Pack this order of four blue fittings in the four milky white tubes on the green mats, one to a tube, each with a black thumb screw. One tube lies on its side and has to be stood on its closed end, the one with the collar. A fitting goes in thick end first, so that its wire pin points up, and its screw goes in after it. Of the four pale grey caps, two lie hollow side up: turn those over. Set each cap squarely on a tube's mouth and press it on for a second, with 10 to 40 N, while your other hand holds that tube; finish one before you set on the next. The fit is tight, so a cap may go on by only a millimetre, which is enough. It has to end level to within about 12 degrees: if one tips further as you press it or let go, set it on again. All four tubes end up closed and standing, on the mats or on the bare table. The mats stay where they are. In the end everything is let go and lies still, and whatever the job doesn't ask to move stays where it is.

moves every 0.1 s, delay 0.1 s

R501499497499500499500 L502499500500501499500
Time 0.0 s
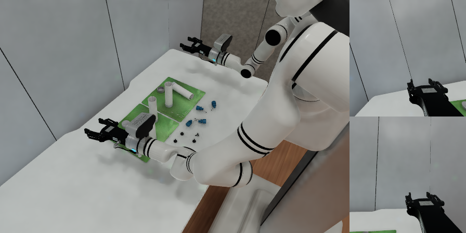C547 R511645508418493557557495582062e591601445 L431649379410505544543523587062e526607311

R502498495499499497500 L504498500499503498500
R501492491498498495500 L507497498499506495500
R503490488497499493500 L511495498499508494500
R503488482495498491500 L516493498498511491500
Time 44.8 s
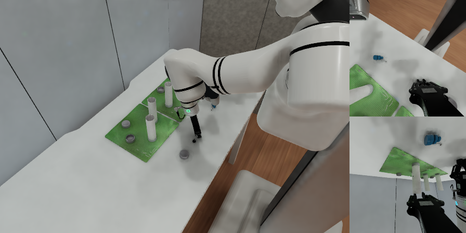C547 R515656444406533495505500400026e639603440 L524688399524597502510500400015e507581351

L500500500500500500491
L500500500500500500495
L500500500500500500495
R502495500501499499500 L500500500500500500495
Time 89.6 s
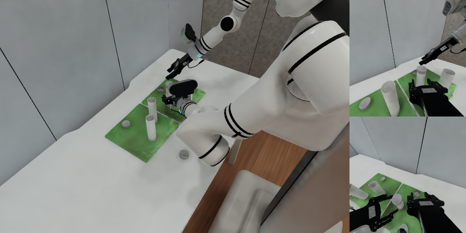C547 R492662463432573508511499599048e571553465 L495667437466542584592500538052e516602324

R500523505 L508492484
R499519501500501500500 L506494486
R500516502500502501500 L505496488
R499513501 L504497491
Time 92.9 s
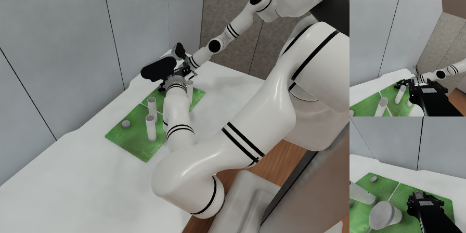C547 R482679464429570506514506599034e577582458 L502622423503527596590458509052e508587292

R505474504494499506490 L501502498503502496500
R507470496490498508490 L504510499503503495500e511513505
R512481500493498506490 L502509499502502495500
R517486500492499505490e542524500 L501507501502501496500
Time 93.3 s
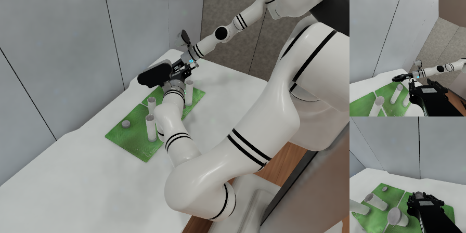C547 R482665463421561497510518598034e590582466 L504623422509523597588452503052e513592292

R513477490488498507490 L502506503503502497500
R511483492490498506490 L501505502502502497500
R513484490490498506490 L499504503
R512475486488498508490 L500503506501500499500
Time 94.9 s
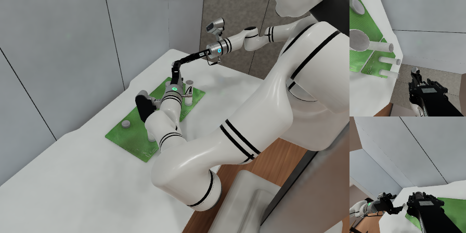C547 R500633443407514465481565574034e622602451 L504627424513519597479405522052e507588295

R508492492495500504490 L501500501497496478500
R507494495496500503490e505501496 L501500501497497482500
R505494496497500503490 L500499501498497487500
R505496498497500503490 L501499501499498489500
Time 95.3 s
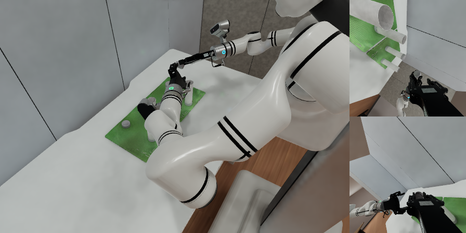C547 R503630439407506463477568569034e624604448 L504627424513519597451416523052e505586296

R504496498498500503490 L501499501498496481500
R504495498498500502490 L500500500496495472500
R504495498498500502490 L500500500496494469500e488488505
R503496499498501502490 L500499501497496478500
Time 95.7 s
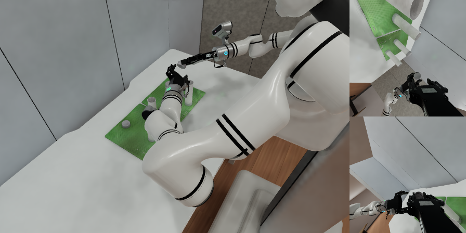C547 R505628437408502462474570566034e625604447 L504627424513519597425438522052e503584296

R501498501 L502500501498499490500
R500498502 L502499501
R499498503
R499499503
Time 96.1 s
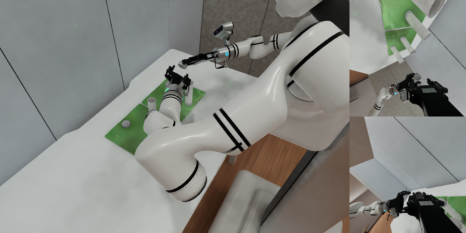C547 R506628436408500462474571565034e625605446 L504627424513520597416449522052e501582297

R499499503
R499499503
hold
hold
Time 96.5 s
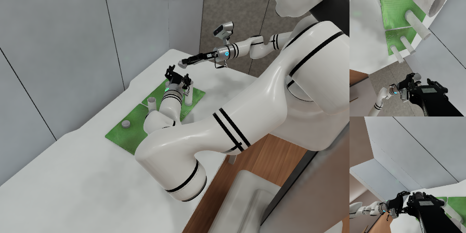C547 R506628437407500463474571566034e625605445 L505627424513520597416449522052e500582298

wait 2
L501501506
L502502511
L504504520
L503505526
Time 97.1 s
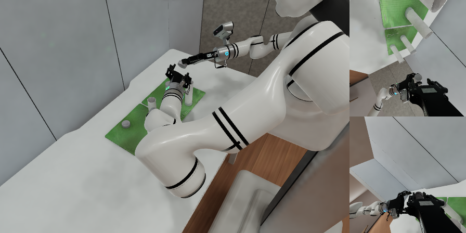C547 R506628437407500463474571566034e625605445 L505628427513520597416450522052e500583300

L503504525
L501503520
L500502513
L500501508
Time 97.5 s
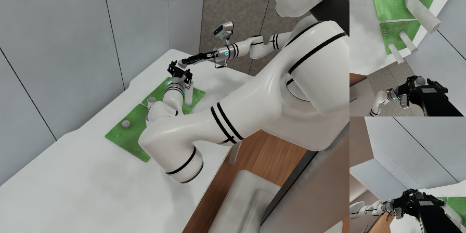C547 R506628437407500463474571566034e625605445 L507629435514520597416450522052e500586307

L499500504500499500493
L499500502500499500493
L500499501500500500486
L500499500500500500486
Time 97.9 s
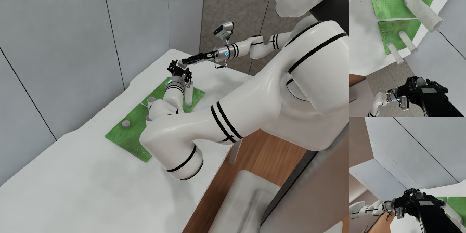C547 R506628437407500463474571566034e625605445 L506630437513520597416450521044e501587309

L500499500500500500486
L500500500500500500486
L500500500500500500486
L500500500500500500493
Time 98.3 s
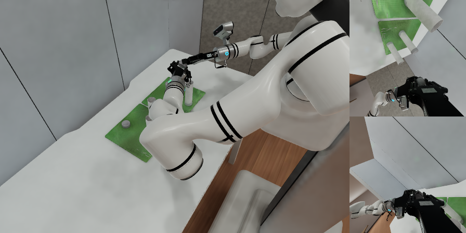C547 R506628437407500463474571566034e625605445 L506630437513520597416450521033e501587309

L500500500500500500493
R500500500500500500516 L500500500500500500493
R500499500500500500516
R500499499500500500512
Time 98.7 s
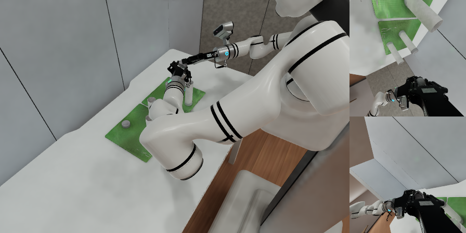C547 R506627437407500463474571566041e625605445 L506630437513520597416450521033e501587309

R501500500
R508502503
R515503505
R523508510505501498500 L501501498499499501490
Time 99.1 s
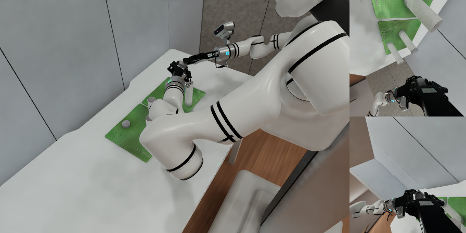C547 R507627437407500462473571565048e627604445 L506630437513520597416450521033e501587309

R528513512509502497500 L502503496
R526520511513503496500 L503506495496499501490
R522524509516504495500 L503508496494498502490
R518526506517504494500 L506509497493498503490
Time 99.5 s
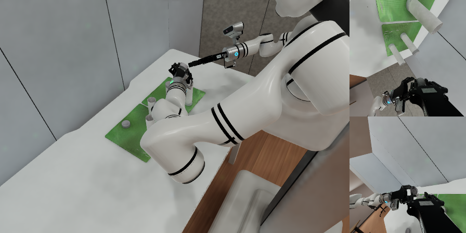C547 R516633441406508466478561576048e635603444 L508631436511524596417449522033e501587307

R516528505518504494500 L507512497492497503490
R514528505518504494500 L508514500490497504490
R513528504517504494500 L510515502489497504490
R512528503517504494505 L510514504489497504490
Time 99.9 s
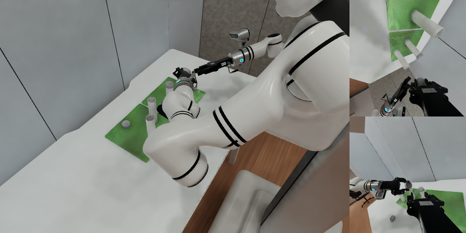C547 R522644443406524475486541590048e642601440 L510637435506537593418448526033e503589307

R512528503517504495505 L510514505490497504490
R510527503517504495500 L508513506491498504490
R508524502514504495500e507500486 L506512506492498503490
R505516501510503497500 L503508506494498503490e509510512
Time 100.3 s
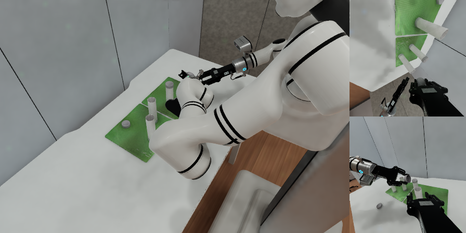C547 R526655444408536487493518598052e645602433 L514643436500550587420448530033e505592312

R503513503508502498500 L503505505497499502490e509510508
R500513501507502498500 L502505503498498500490
R499512500505502498500 L500506501497499500490
R499509500504501498500 L500504502
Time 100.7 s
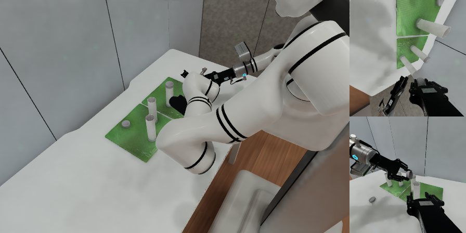C547 R527661445409540494496507600052e646603430 L515646438498554584421448532033e507595316

R500508500504501499500 L500503502498499501490
R498507500504501499500 L500504502
R496507500 L501503503
R495505500502501500500 L499504503499500501490
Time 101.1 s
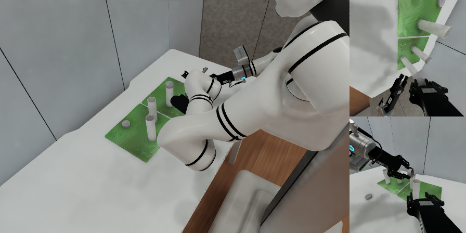C547 R527664445409542497498501600052e645604428 L516647439497556583421448532033e508595318

R496502500 L500503503
R498501499e499500503 L500501502498513520490
Re501499505 L500501500498526539490
L500500500498532546490
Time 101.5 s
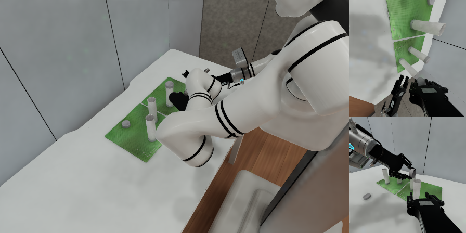C547 R526666445409542498498500600052e643604427 L515648439496557582437435542033e506594320

L502500500497532545490
L501500501498532545490e486481511
L501500501498532545490e489484510
L500501500498531545490
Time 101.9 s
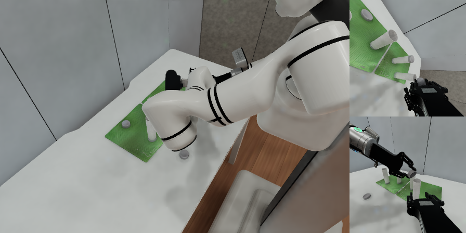C547 R526666445409542498498500600052e644604428 L516648439496557582513419557033e499585324

L499500500498532546490
L500501500497532546490
L500501500497532546490
L499500500498532546490e496487510
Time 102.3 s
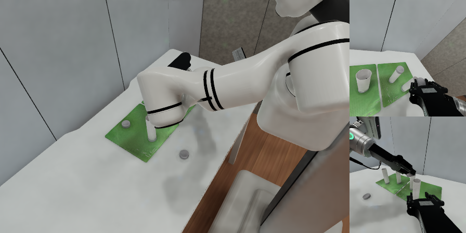C547 R526666445409542499498500600052e644604428 L516648439496557582581454536033e494576330

L498500500498532546490e497491506
L498501500499516524490
L499500500500504506490
L498501499
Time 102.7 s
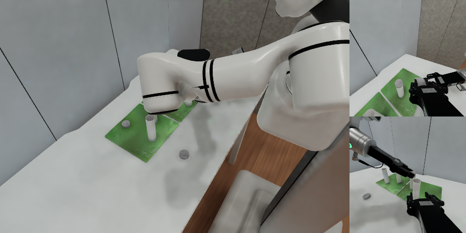C547 R526666445409542499498500600052e644604428 L516648440496557582600499505033e493572333

hold
hold
hold
R494502500 L499501501
R489505500 L499501502
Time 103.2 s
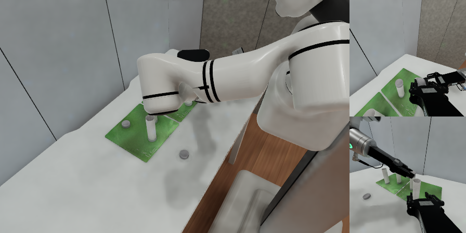C547 R525666445409542499498500600052e643604428 L516648439496557582600499505033e493573333

R480509500 L500502503
R474511500 L501503505e504510497
R474509499 L501503506e505512497
R478507498 L500504506
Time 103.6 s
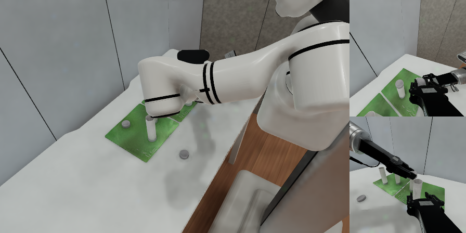C547 R518670445409542499498499600052e636607429 L515649441496557582600500504033e494574333

R486505499e487503506 L499503506
R491503498e493501506 L500503506
R497502501499500500493 L500503507
R500501502500500499493 L500503507e506510500
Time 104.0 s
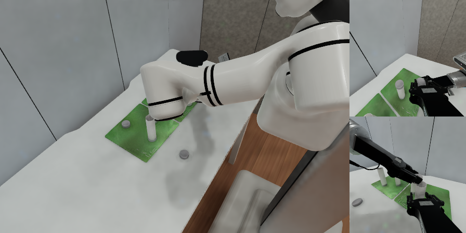C547 R513671445409542498498500600051e631609431 L515651443496557582600499505033e495577333

R500500501500500499486 L500503507e506511498
R500500501500500500486 L500505505
R500500501500500500486 L500505504
R500501500500500500486 L500506502
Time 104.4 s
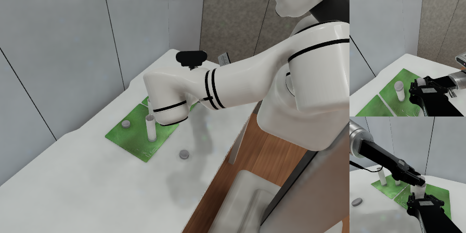C547 R513671445409542498498500600035e631608432 L515653445496557582600499505033e497580334

R500500499500500500486 L500505503498500500490
R500500500500500500486 L501504503
R500500500500500500493 L500504503495500500490e499491513
R500500500500500500493 L500505502492500500490
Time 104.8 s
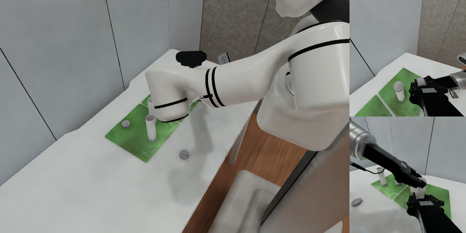C547 R513671445409542498498500600032e631608432 L515654446497559581600500505034e497579336

R500500500500500500493 L499508500492499499490
L500509499493500500490
L499508498496500500490
L500510495e502508496
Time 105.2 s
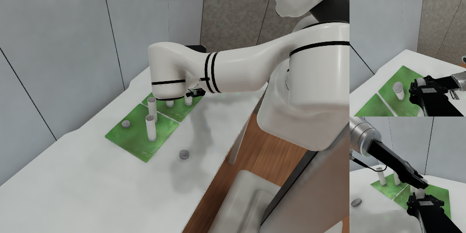C547 R513671445409542498498500600032e631608432 L515655447497565576600499505034e497573343

L500512493497499499490e503513492
L500512493497497497490
L500512493498497498490
L500511493
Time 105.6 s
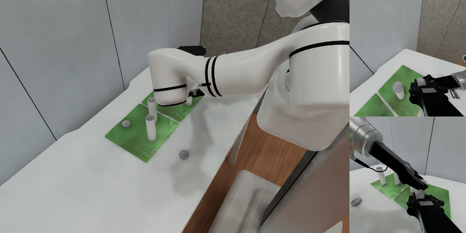C547 R513672445409542498498499600032e631608432 L515656447497566575600500504034e497575342

L500510493497499499490
Re501498505 L500509493497499499490
Re501498505 L500509494
L500508494
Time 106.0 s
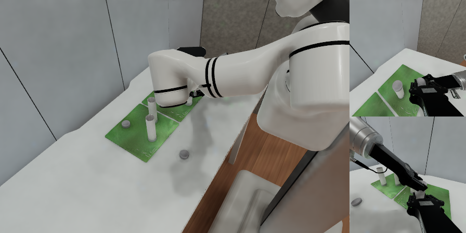C547 R513672445409542498498500600032e631608432 L515657447497566575600499505034e497576342

L500507495
L500507495
L500507495
L500507495
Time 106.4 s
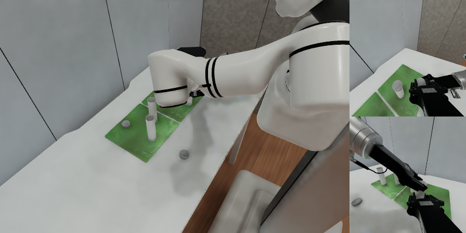C547 R513672445409542498498500600032e631608433 L515657447497566575600499505034e497576342

L500507495
L500507495
L500507495
L500507495
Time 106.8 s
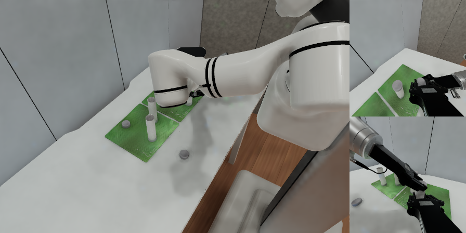C547 R513672445409542498498500600032e631608433 L515657447497566575600499505034e497576342

L500507495
L500507495
L500507495
L500507495
L500507495
L500507495
L500507495
L500507495
L500507495
L500504497
L500500499500500500490
L500500499500500500516
L500501499500500500516
L500501499499500500512
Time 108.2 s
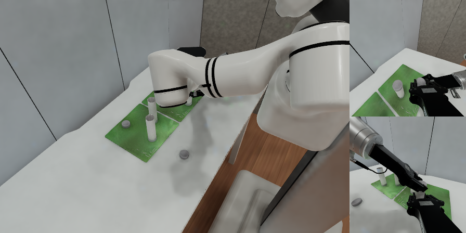C547 R513671445409542498498500600032e631608433 L515657446497566575600499505041e497576341

hold
R501501500500500500522 L500494495e498502492
R501500500500500500522 L500489490e495501486
R501501500500501500516 L499489478500497499500
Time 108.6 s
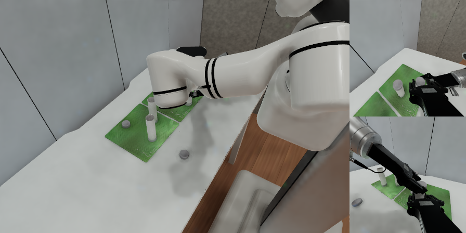C547 R512671445409542498497500600043e631608433 L515656445497567574600500504048e497575339

R502501500 L499491468499498499500
R501501500e501499503 L500495470
Re501498505 L498501471498498500500
R500500502 L499507467498498500500
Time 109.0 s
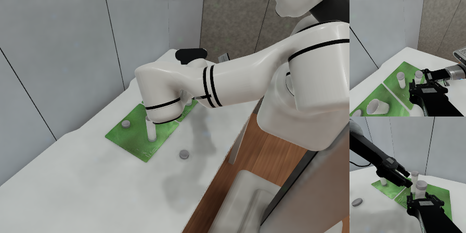C547 R513671445409542498498500600052e632608433 L514653434495568573600499507048e494575329

L499510463498498500500e503514463
L499507475e505512473
R502499500 L499507477499497498500
R505498500 L498508472499498499500
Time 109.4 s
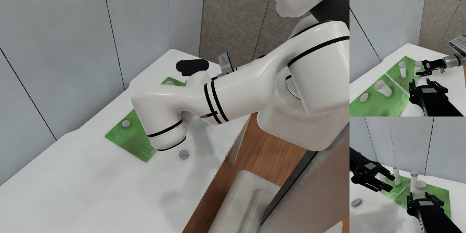C547 R513671445409542499498500600052e632608433 L514656422494569572600500509048e495579318

R506498501 L498512464498498499500
R505500501 L500508476
R507498500 L500508476498499500500e509507475
R510496499 L500508471498498500500e513507469
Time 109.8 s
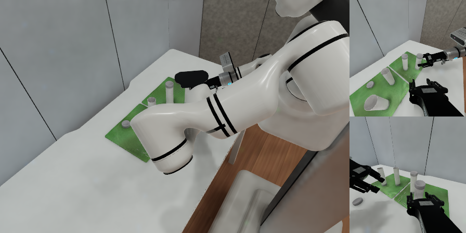C547 R514670445409542498498500600052e634607434 L513660411492571570599500511048e497581307

R512496501 L498512464498496498500
R508498501 L498507477
R510497501 L500508477499499499500
R514495500 L501508472499499500500
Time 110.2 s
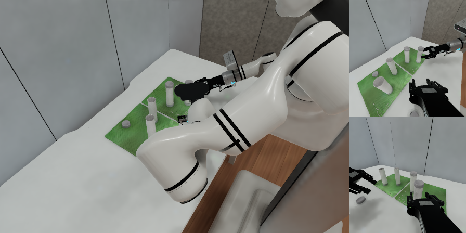C547 R518669445409542498498500600052e637606434 L512663400491572569599499514048e501582296

R517494501 L498513463497498500500
R512496500 L501508476
R511497500 L500507477499499499500e516500478
R513495499 L500508472499498499500e521499473
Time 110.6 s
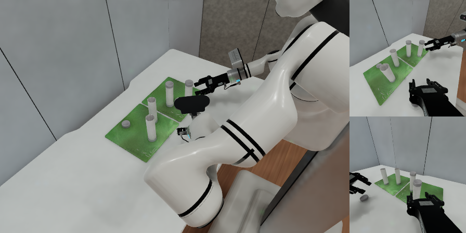C547 R523666445409542499498499600052e642604434 L512667389489574567599500515048e506581287

R515495500 L497512465498496498500
R511497500 L498508477
R509498500 L498508482499499500500
R508497500 L498508483
